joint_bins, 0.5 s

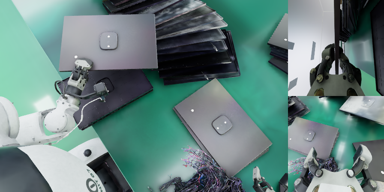R joints -66 -71 101 -97 -63 -23 62, 564 -327 181, 79 24 -56, 30 -96 1, 120. L joints 134 -74 -83 -131 175 14 -52, 274 396 218, 81 59 2, 1 1 -100, 3. Camera 251 -13 908, 17 24 -96, 81 -58 0

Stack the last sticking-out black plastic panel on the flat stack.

128 128 128 128 128 128 128 255 94 150 161 136 125 113 124 0
